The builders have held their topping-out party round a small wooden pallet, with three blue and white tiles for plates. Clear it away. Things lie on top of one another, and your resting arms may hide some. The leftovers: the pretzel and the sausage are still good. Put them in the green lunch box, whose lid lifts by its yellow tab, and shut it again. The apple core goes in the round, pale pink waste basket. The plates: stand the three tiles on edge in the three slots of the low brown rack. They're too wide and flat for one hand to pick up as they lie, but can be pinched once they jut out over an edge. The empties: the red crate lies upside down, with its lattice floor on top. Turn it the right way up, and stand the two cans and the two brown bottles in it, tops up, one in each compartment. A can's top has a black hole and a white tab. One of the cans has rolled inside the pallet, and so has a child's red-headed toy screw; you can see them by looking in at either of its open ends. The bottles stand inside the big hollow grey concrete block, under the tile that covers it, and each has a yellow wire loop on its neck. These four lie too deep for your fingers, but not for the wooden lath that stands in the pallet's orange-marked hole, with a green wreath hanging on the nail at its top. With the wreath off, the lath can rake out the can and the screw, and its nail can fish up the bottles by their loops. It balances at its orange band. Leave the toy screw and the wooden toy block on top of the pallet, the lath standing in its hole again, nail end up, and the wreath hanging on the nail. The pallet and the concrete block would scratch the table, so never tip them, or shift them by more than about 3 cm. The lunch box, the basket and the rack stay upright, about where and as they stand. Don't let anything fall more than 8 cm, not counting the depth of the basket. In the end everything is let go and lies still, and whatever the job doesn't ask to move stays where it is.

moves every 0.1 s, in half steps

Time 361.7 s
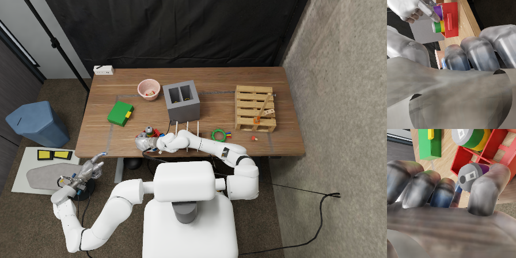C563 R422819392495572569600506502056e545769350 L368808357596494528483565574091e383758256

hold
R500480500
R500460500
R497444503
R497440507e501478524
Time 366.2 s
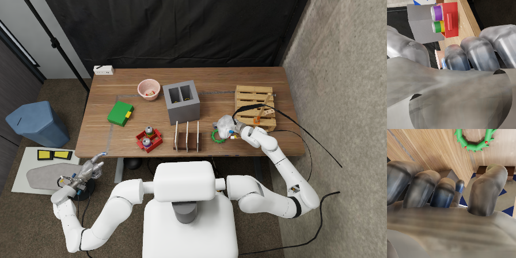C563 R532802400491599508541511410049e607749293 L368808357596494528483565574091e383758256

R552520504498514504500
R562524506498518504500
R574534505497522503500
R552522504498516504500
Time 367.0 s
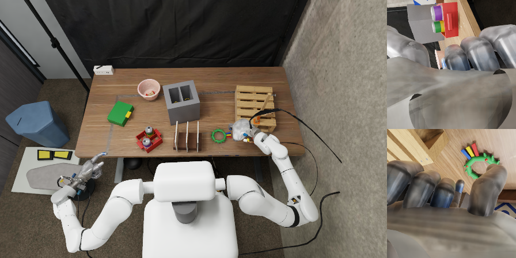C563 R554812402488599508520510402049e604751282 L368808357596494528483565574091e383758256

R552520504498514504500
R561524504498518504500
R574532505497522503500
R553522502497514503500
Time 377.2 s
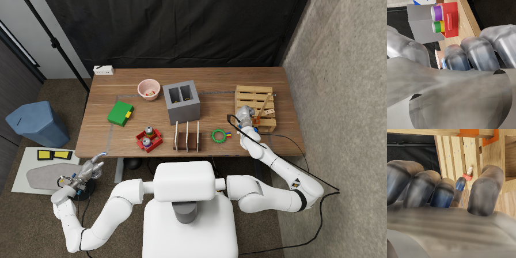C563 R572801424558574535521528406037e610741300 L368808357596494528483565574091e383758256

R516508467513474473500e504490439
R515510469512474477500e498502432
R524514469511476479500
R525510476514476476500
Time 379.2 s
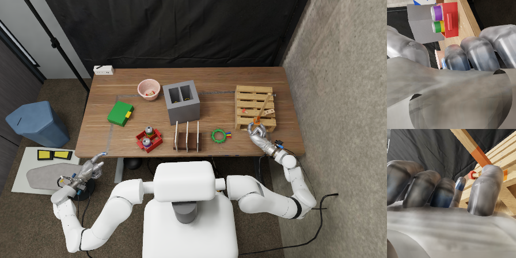C563 R588805415514491599598512487037e605752291 L368808357596494528483565574091e383758256

R520508510512486488500
R520504510509490489500
R514502508504498495500
R507500505
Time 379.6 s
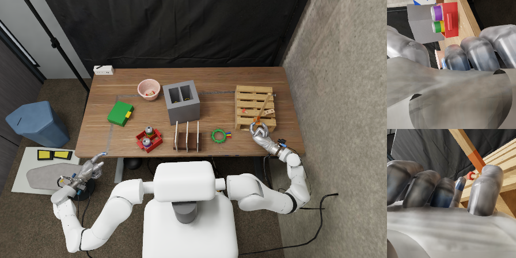C563 R590806416505485599600506496037e602758298 L368808357596494528483565574091e383758256

hold
R500504500
R500504500
hold
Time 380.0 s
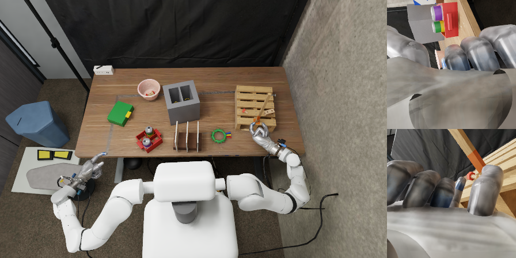C563 R590806416506485599600506495037e602758299 L368808357596494528483565574091e383758256

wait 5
R501498513
R503496529
R504492538
R505490541
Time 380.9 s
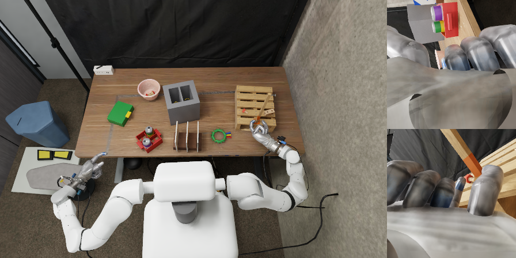C563 R591806421505485599600506495037e601759303 L368808357596494528483565574091e383758256

R504492538
R504492538502498501500e494500547
R503494525502498501461e499496534
R499500508499498497461
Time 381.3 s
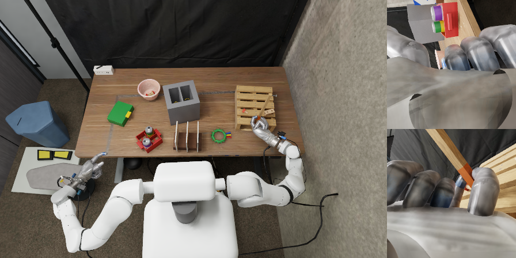C563 R591805427505484599600507496011e599760309 L368808357596494528483565574091e383758256

R498502499498500499492
R501502498500500500492
R501502498500500500492
hold
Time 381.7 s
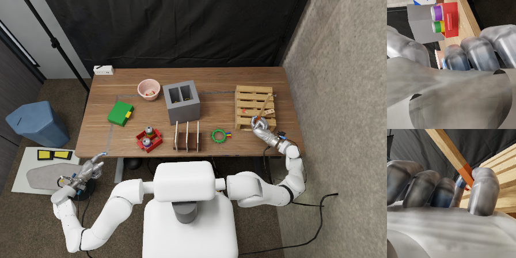C563 R591805427505484599600507496011e600759309 L368808357596494528483565574091e383758256

hold
R501484498
R501466498
R498452499
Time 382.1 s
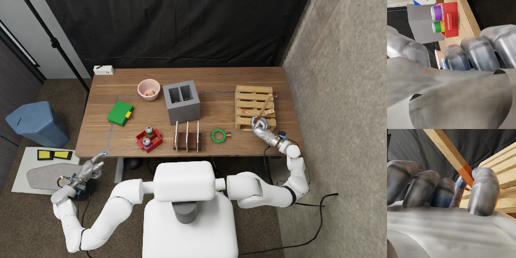C563 R591804427506488599600506495011e602756307 L368808357596494528483565574091e383758256

R499442502
R498426504508498501492
R498412510510498502492
R497412503510500502492
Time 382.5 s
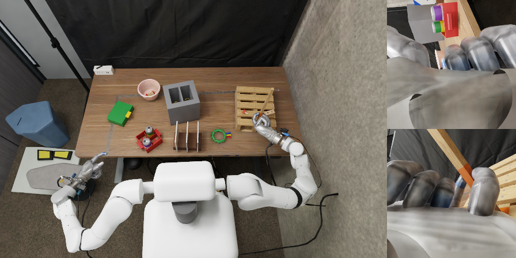C563 R592793427505486599600506496011e607748303 L368808357596494528483565574091e383758256

R493440484
R492472482
R494488493
R498494499
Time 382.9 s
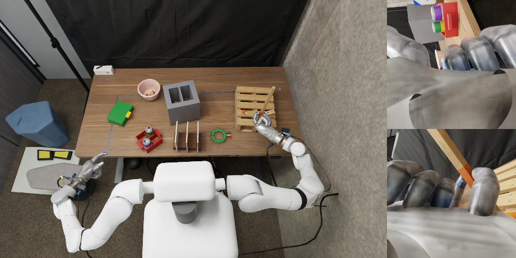C563 R591789424505486599600506496011e610741301 L368808357596494528483565574091e383758256

R498490504
R500490504
R500490504
R501490503
R500494500
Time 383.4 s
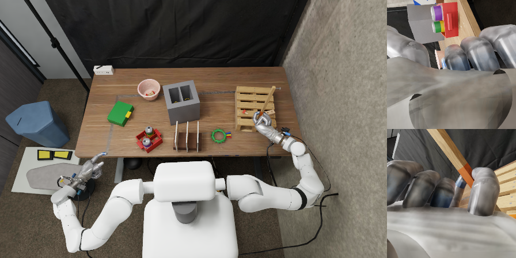C563 R591788424505485599600506496011e610741301 L368808357596494528483565574091e383758256

hold
hold
hold
R477486508489500511492
R455472516476500521492
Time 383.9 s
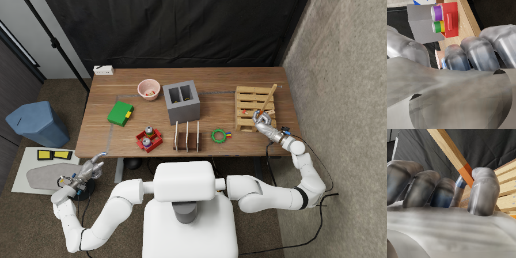C563 R589785426507490599599512494011e611738301 L368808357596494528483565574091e383758256

R434468514473496523492
R427476509470494525492e509452493
R430480506468496526492e505478478
R441462512471500527492
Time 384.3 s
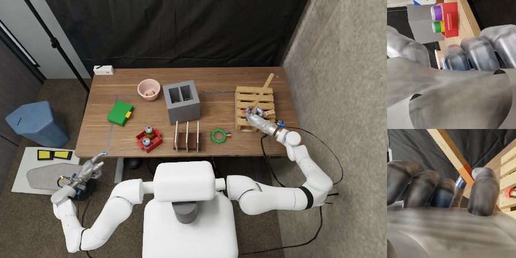C563 R577781429506514599595528490011e613728300 L368808357596494528483565574091e383758256

R439452518474498526492
R437458515474498526492
R439462516474498526492e500512494
R439462516474498526492e500516500
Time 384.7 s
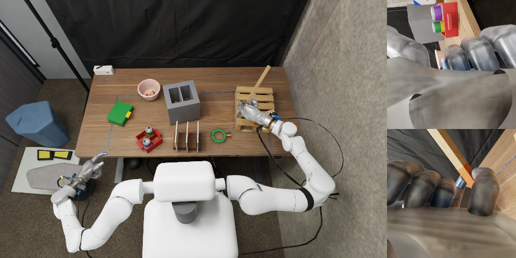C563 R567775432502532595590541484011e614726300 L368808357596494528483565574091e383758256

R440454520474500526492
R439456518475498524492
R439458518475498524492e499496530
R441464517473498523492e498498532
